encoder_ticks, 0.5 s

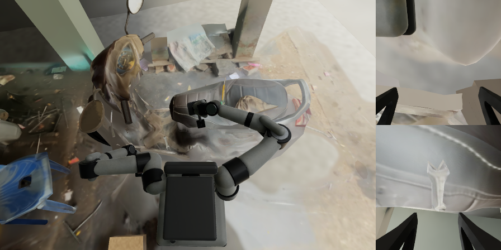R joints -85 52 -70 -126 -50 -27 -67, 433 -30 55, 63 -1 -77, -16 98 -15, 45. L joints 17 106 -18 -133 -74 -34 -28, 201 330 -316, -2 -1 -100, -5 100 0, 89. Camera -177 -9 975, 47 3 -88, 2 -100 -2
1077,2640,1252,620,1477,1745,1280,45,2245,3250,1844,538,1201,1662,1731,89

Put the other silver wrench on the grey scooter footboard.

1117,2659,1186,561,1322,1824,1286,47,2245,3250,1844,538,1201,1662,1731,89
